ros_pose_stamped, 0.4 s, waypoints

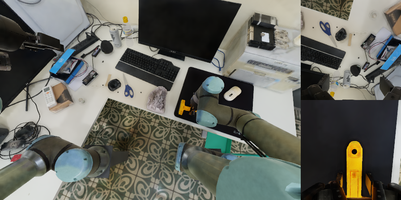R 313 -241 22, 0 0 -100, -97 26 -1, 46. L 372 355 447, 51 -3 -86, 3 100 -2, 88. Camera 60 1 763, 38 2 -92, 3 -100 -1
right_pose: {position: {x: 0.3126, y: -0.2411, z: 0.0218}, orientation: {x: -0.608, y: 0.794, z: -0.003, w: 0.000}}
right_gripper: {position: 0.0456}
left_pose: {position: {x: 0.3721, y: 0.3555, z: 0.4472}, orientation: {x: 0.011, y: 0.965, z: -0.011, w: 0.262}}
left_gripper: {position: 0.0875}

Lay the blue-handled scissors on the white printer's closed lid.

right_pose: {position: {x: 0.3144, y: -0.2362, z: 0.0425}, orientation: {x: -0.582, y: 0.813, z: -0.003, w: 0.000}}
right_gripper: {position: 0.0863}
